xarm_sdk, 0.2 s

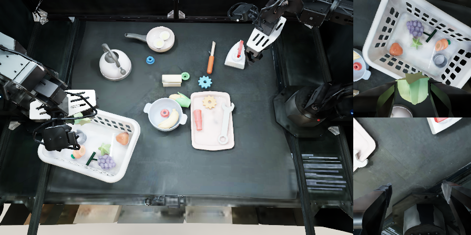R 131 -267 167, -1 0 -100, 77 -64 -1, 62. L -112 242 211, -3 -6 -100, -22 97 -5, 36. Camera -318 -13 784, 35 0 -94, 2 -100 0
right.set_servo_cartesian([131.5, -266.7, 166.8, -179.7, 0.5, 50.6])
right.set_gripper_position(832)
left.set_servo_cartesian([-111.7, 241.7, 211.4, -177.0, -2.4, -167.3])
left.set_gripper_position(491)

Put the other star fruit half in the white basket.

right.set_servo_cartesian([131.5, -266.6, 166.9, -179.6, 0.4, 50.6])
right.set_gripper_position(850)
left.set_servo_cartesian([-113.0, 252.5, 167.9, -178.7, -1.0, -173.3])
left.set_gripper_position(0)
